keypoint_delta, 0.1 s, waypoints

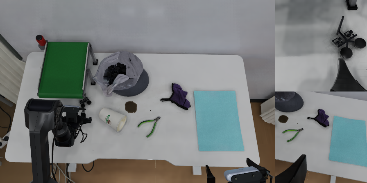R 281 761 48, -9 66 75, 98 -5 17, 125. L -288 1068 323, 4 66 75, 100 0 -6, 35. Camera 1116, -1 93 37, 100 1 0

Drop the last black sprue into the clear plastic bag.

R500500500 L501504511504499499495499500
